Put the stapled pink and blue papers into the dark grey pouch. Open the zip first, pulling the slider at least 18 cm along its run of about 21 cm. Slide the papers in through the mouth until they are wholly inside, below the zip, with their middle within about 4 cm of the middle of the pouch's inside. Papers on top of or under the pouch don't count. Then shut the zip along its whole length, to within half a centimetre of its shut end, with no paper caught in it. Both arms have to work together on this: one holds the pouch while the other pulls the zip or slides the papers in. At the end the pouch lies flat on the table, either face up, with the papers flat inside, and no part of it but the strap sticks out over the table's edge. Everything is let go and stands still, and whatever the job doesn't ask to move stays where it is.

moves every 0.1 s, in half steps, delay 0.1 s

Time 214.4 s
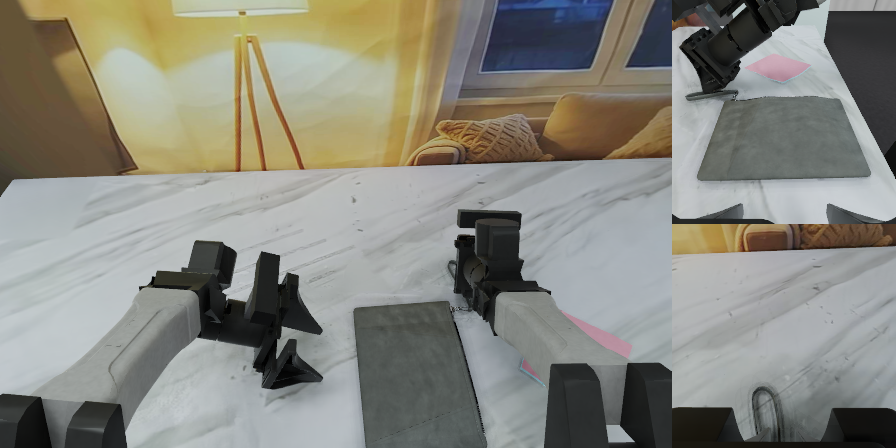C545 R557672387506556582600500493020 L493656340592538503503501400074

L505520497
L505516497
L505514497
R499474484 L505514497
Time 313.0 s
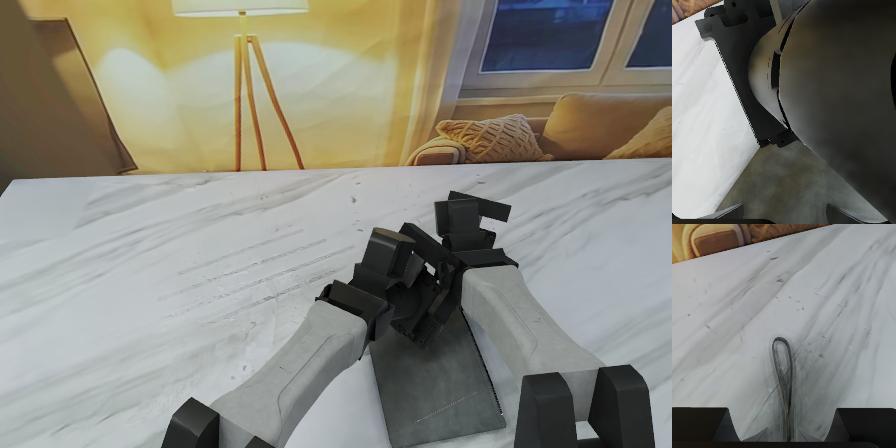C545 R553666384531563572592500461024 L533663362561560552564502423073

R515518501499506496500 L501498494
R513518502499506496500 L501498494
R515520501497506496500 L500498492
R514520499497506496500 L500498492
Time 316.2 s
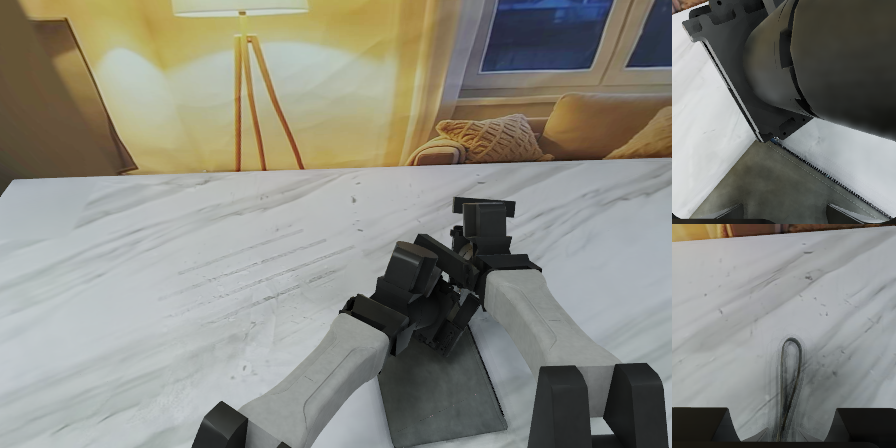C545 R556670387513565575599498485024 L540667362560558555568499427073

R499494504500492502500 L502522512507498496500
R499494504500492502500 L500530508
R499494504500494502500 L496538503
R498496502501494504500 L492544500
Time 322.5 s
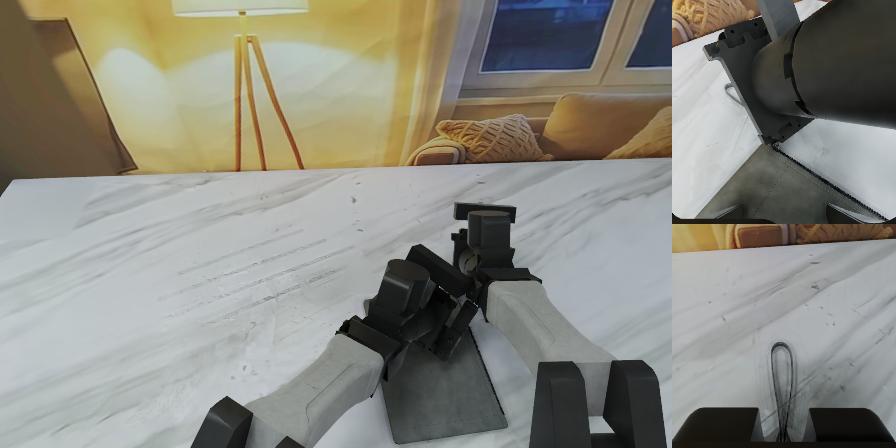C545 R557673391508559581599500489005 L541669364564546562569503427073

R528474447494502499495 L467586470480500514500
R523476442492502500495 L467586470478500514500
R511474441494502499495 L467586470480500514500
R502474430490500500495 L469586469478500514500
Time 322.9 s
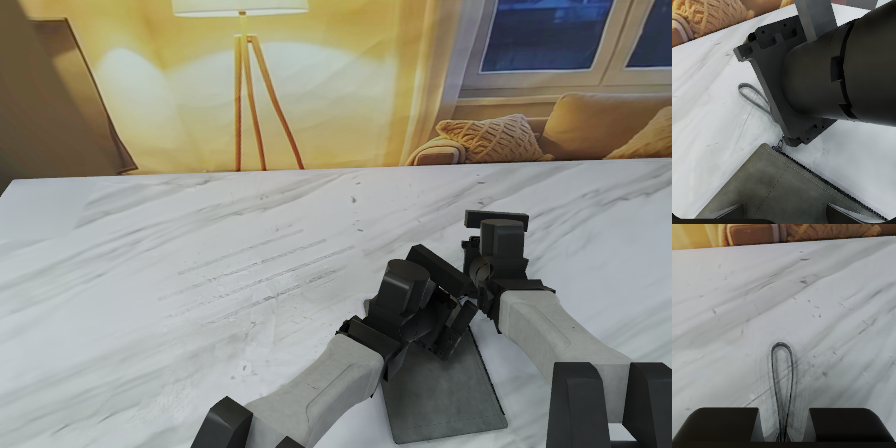C545 R561673386509558581599500489005 L541669364564546562569503427073

R500474418488496500495 L469586469480500514500
R502474406484494501495 L469586469480500514500
R510476396482492500495 L467586470478500514500
R515476420485496499495 L467586470478500514500
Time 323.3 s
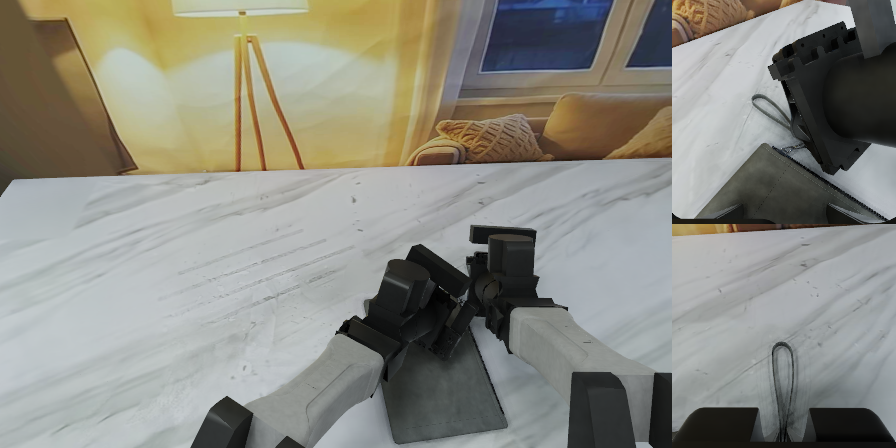C545 R561673374507562578600501491005 L541669364564546562569503427073

R516476417484494499495 L467586470478500514500
R521476410484494499495 L469586469478500514500
R519476419485494499495 L469586467478500514500
R521476412484494499495 L469586469478500514500
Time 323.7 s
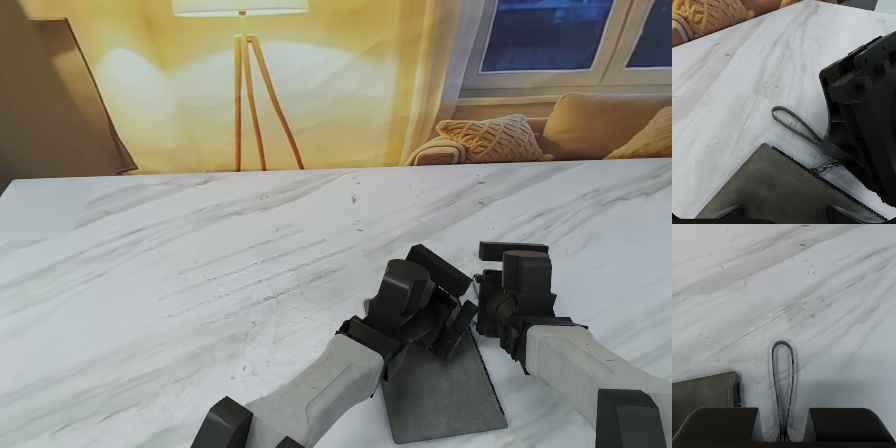C545 R562673364503565576600501495005 L541669364564546562569503427073

R524478407481494498495 L469586469478500514500
R524476418483496497495 L469586469478500514500
R525478409481496496495 L469586469478500514500
R523478402481494496495 L469586469478500514500
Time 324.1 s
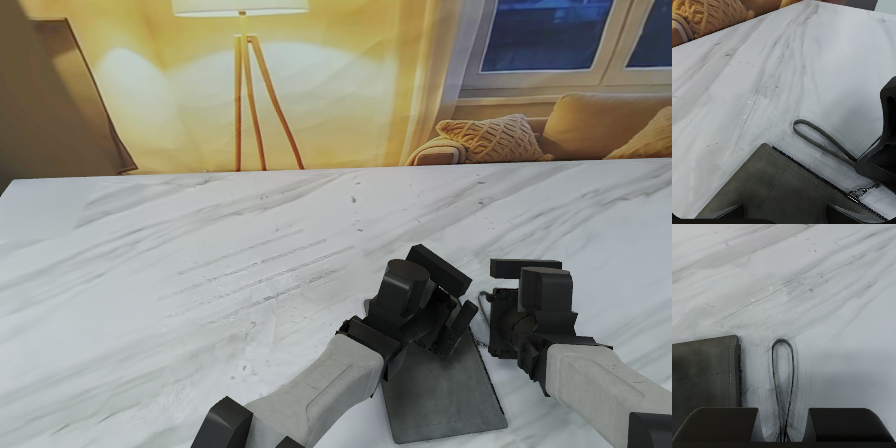C545 R563673356499568573600503499005 L541669364564546562569503427073

R522478414483496495495 L467586470478500514500
R522478406483496495495 L467586470480500514500
R523480402483496495495 L469586469478500514500
R522478414485496495495 L469586469478500514500
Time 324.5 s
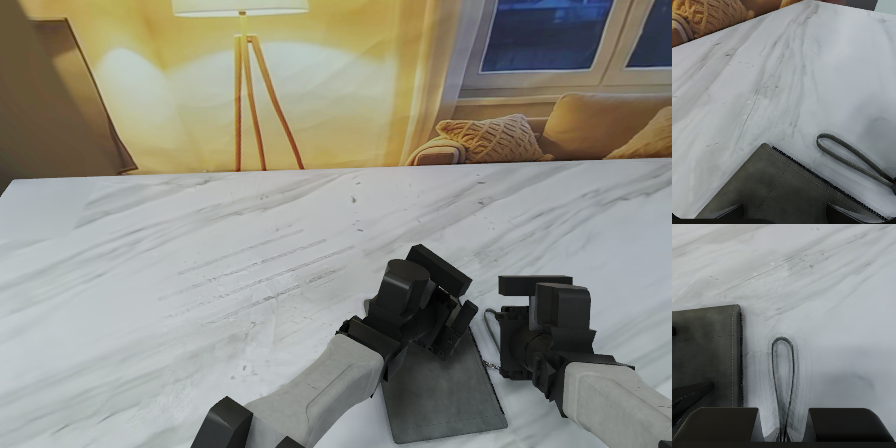C545 R564673346497572569600502502005 L541669364564546562569503427073

R522478414483496495495 L469586469478500514500
R519480421485496495495 L467586470478500514500
R519480423487498494495 L469586469478500514500
R518480425487498494495 L471584467480500514500
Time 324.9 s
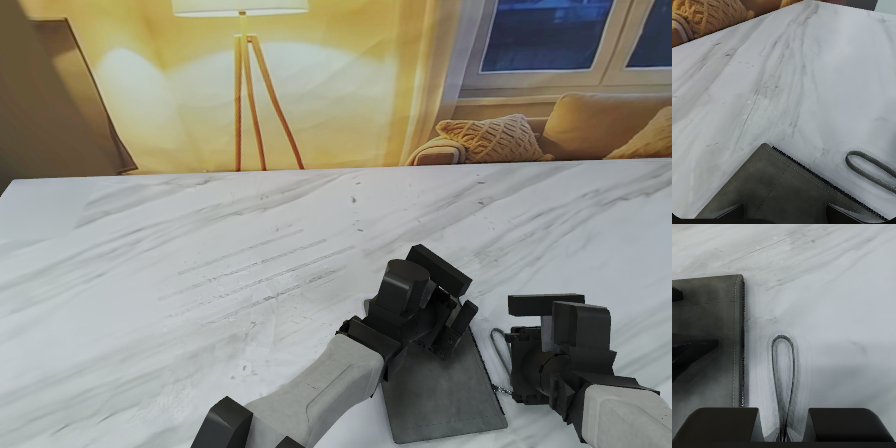C545 R566673336494575566600503505005 L541669364564546562569503427073

R517480433487498494495 L471584467480500514500
R517480440487500494495 L471584469480500514500
R516480446489500494495 L471584467478500514500
R517480450491500494495 L471584467478500514500
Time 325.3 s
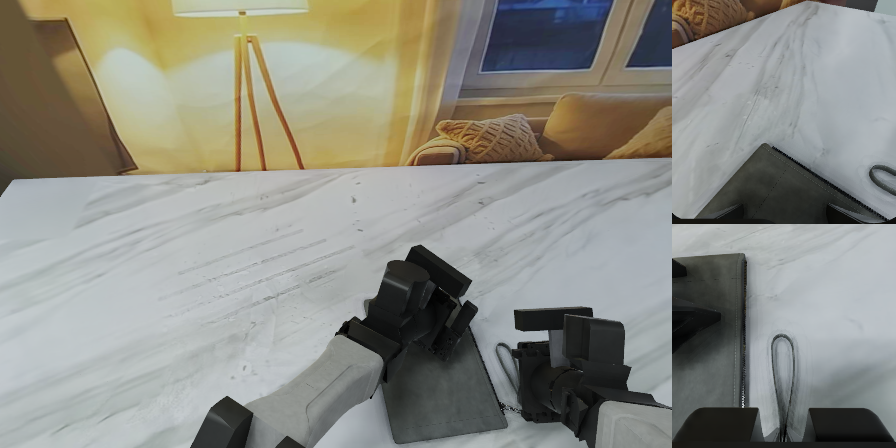C545 R567673330493577563600503507005 L541669364564545562569503427073

R515480452491500496495 L471584467478500514500
R515480452491502496495 L471584467478500514500
R515480452491502494495 L471584467478500514500
R516484448489502494495 L471584467478500514500
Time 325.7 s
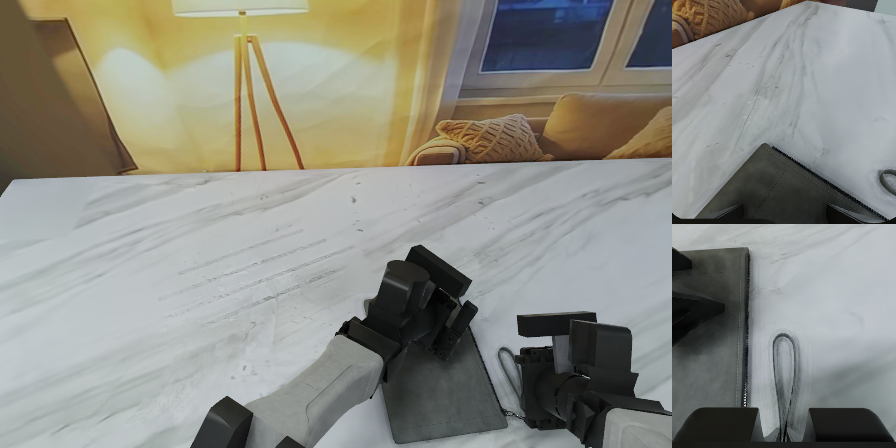C545 R566672328492577563600504509005 L541669364564545562569503427073

R519486451488502492495 L471584467478500514500
R521488453488504492495 L471584467478500514500
R522486455488504492495 L469584467479500516500
R522488455488506492495 L469584469479500516500
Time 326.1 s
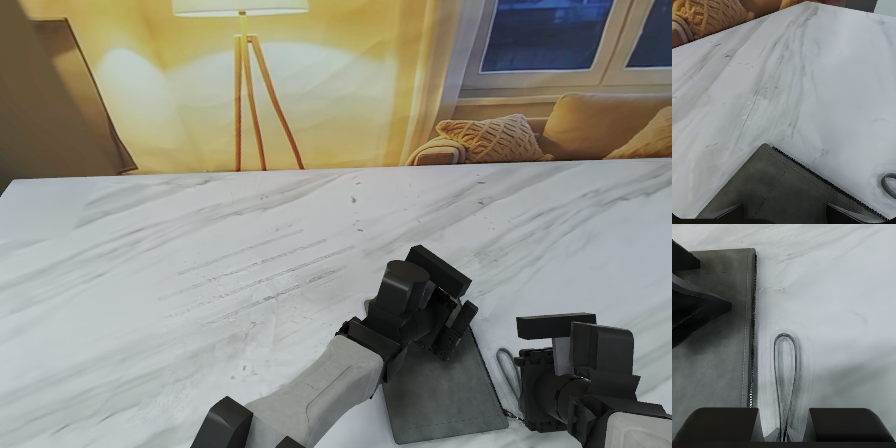C545 R566672327490577563599504511005 L542669364564545562569502427073

R522488455488506492495 L469584469479500516500
R522488455486506493495 L471584467478500514500
R522488455486506493495 L469584469478500514500
R522488455486506493495 L469584469478500514500
R519490462486506493495 L469584469479500516500
R516494468486506493495 L469584469479500516500
R514496477486506493495 L469584469479500516500
R511500484486506493495 L469584469478500514500
R508502490486506493495 L475566474478500514500
R505506497488506492495 L482546479478500514500
R507504496488506492521 L485528485479500516500
R509502494490508492521 L490512490480500514500
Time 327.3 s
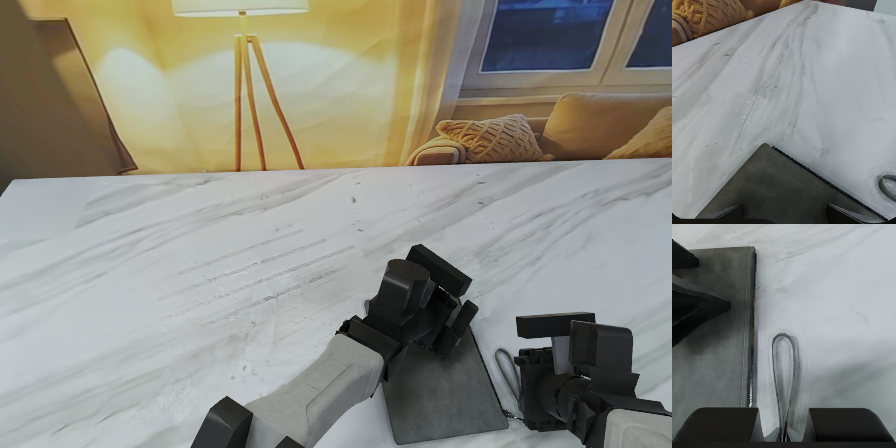C545 R566673328490578562599504511006 L542669364564547561568502427073

R511500492490508492518 L493494495484500513500
R500500500500500500500 L500500500500500500500
L500500500500500500500
R502498500
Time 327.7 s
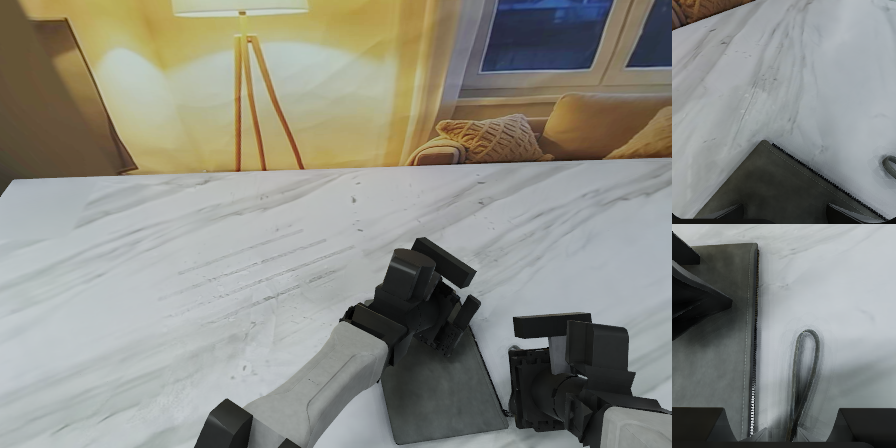C545 R565673327489578561599505511026 L542669364562552558568500427073

R502496498
R502494498
R501494496
R501492496
R501490494
R501488494
R500488492
R500486492
R500486492
R500472490 L498484498
R502458489 L495466495
R504428491 L486432491
R505400493 L476396484
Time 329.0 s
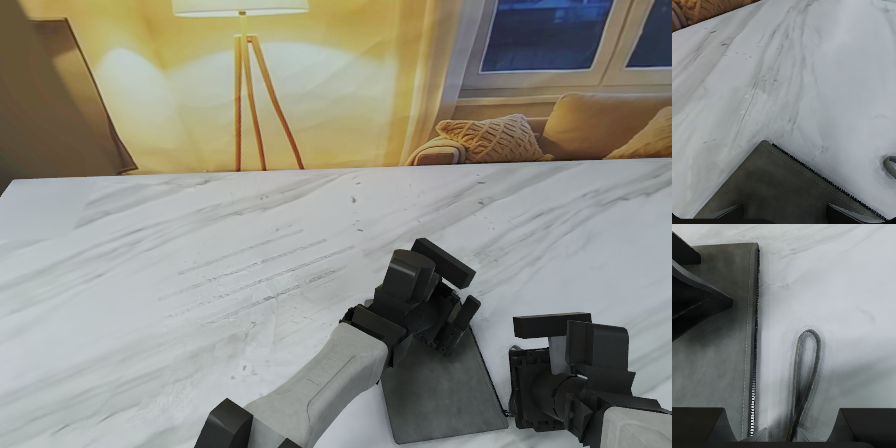C545 R565673327489579561599505511026 L542669364562552559568500427073

R515380503 L452378475
R525368515508502498500 L439360471
R520396508506500499500 L450368485511500494500
R518416500 L446374494513500491500
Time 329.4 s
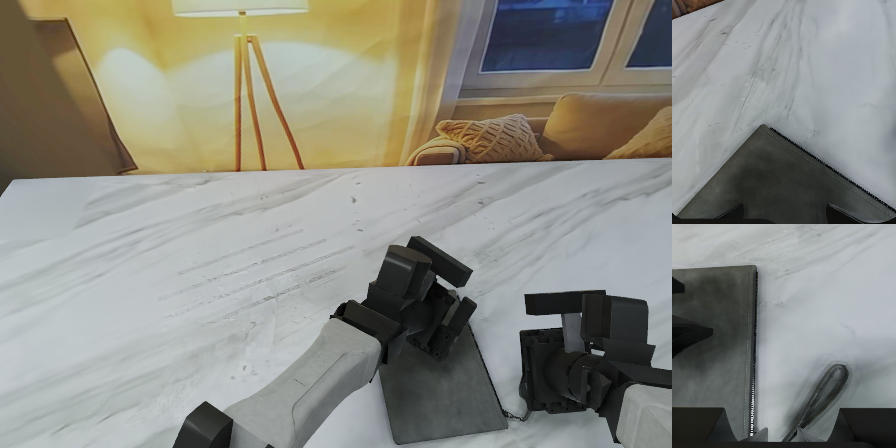C545 R568662330490579561599505510026 L536663358560557556569498428073

R513428493 L448394494513502493500
R516426497 L448410484511504494500
R512434500 L464416491513506493500
R505452495 L473410495515506493500
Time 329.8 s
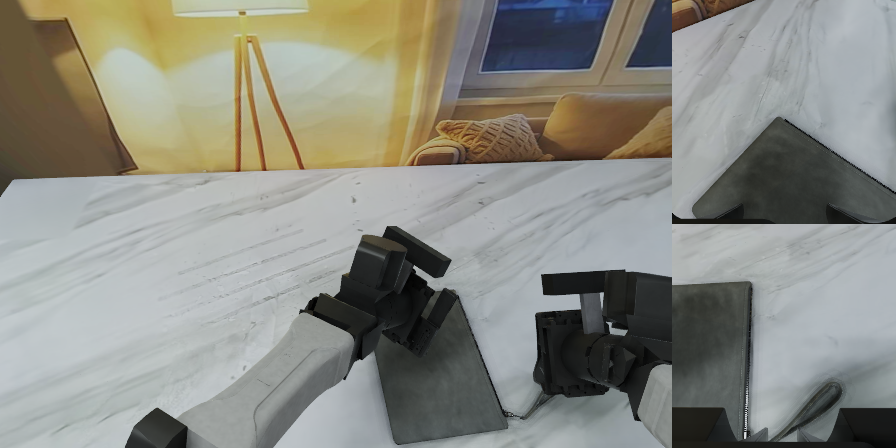C545 R571655331490579561599505511026 L528657356558558557571498430073

R496466489 L478404500517508493500
R496468489 L477404498517508493500
R496466493 L475406499517506493500
R497466496 L475410499517506493500
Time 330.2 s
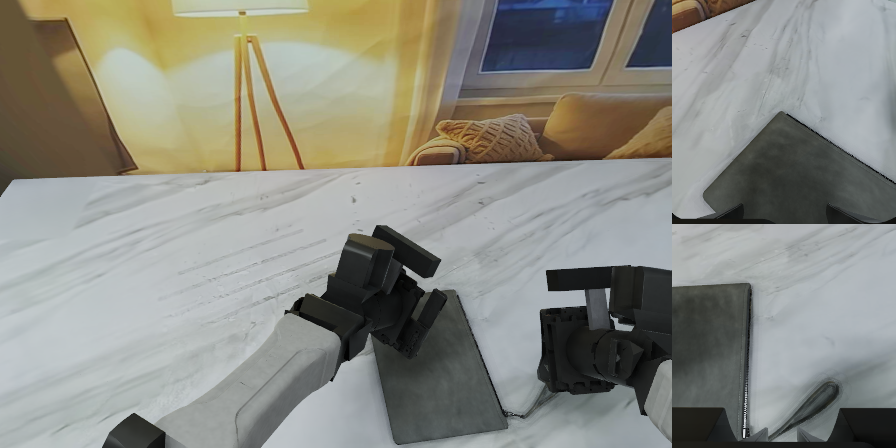C545 R571654330489579560599505511026 L525655354559558556570498429073

R497464496 L480416500515506493500
R498464498 L482418500515506493500
R498464498 L482418500515506493500
R498464498 L482418500515506493500
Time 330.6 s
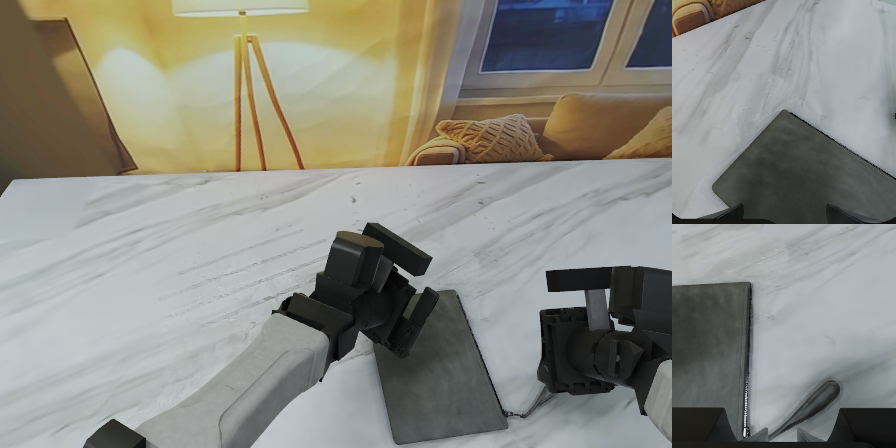C545 R571655330489580560599505511026 L521653353559558556570497429073

R498464498 L488420502517506493500
R498464498 L491422504515506493500
R498466498 L495426505515506493500
R500470498 L495426507515504493500
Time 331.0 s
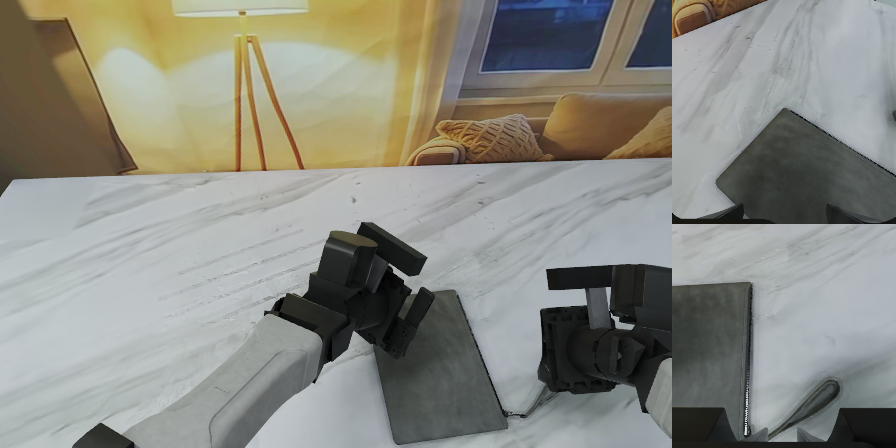C545 R571654330489580559599506511026 L520652352559557556570497429073

R500476498 L495426507515504493500
R500478498 L495426507515504493500
R500478500 L495426507515504493500
R500478502506500499500 L495428507515504493500
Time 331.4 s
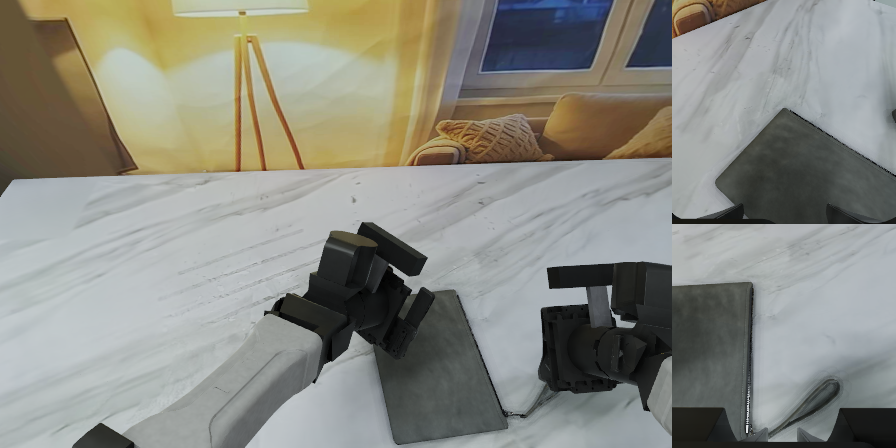C545 R571653330489580559599506511026 L520652352560557556570497429073

R500478502506500499500 L495426507515504493500
R500478502506500499500 L495432507515504495500
R500476502506500499500 L497442507513504495500
R500478502506500499500 L497450507511504496500
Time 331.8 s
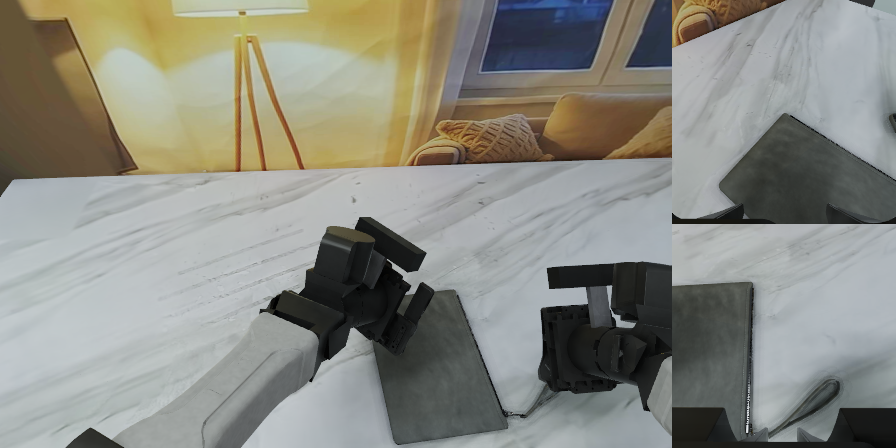C545 R571653330489580559599506511026 L520649352560556557570498428073

R500478502506500499500 L497452507511504496500
R500482502 L497452507511504496500
R500484502 L497452507511504496500
R500484502 L497452507511504496500
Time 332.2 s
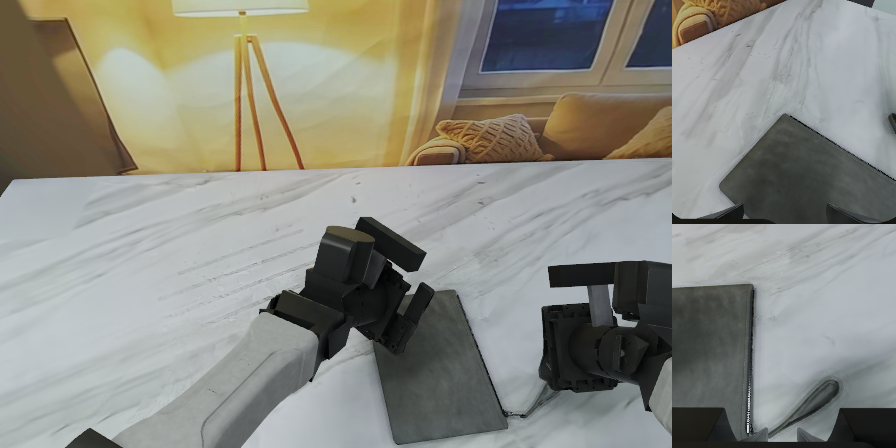C545 R571652330489580559599506511026 L520649352560556557570498428073

R500484502 L497452507511502496500
R500486502 L497454507509502496500
R500490502 L501464504507502496500
L503474504505502497500
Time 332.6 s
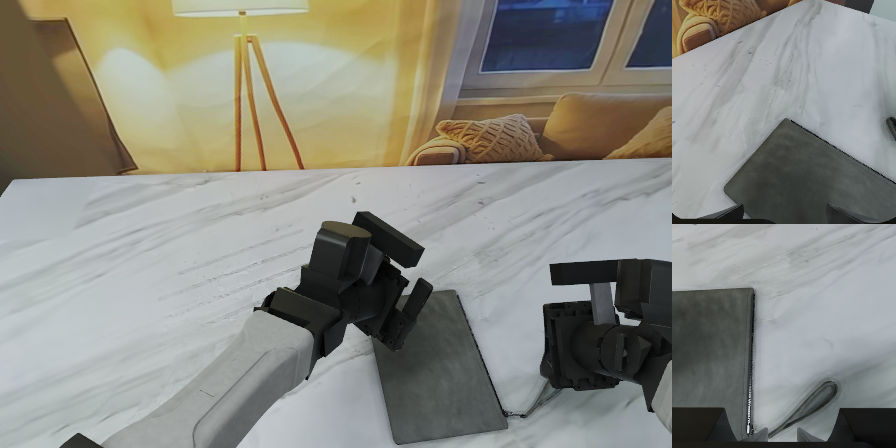C545 R571650330489579561599505511026 L520645353561554558569499428073

L503480504
L503480504
L501480504
L501480506
